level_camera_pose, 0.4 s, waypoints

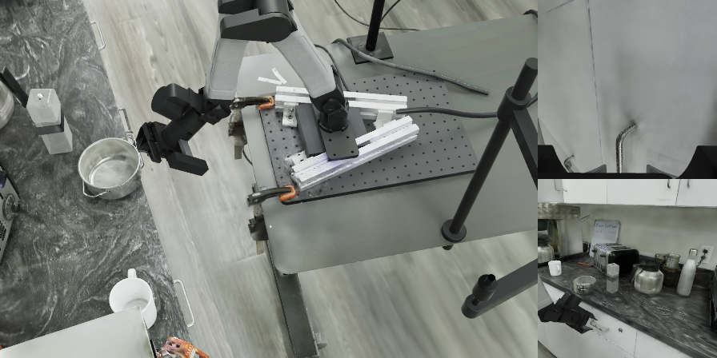R -288 1243 884, -67 70 -26, -65 -72 -24, 43. Camera 1334, 0 84 54, 100 0 0
R428811471433570474435428476043

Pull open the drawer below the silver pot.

R428814469433570474434429476044
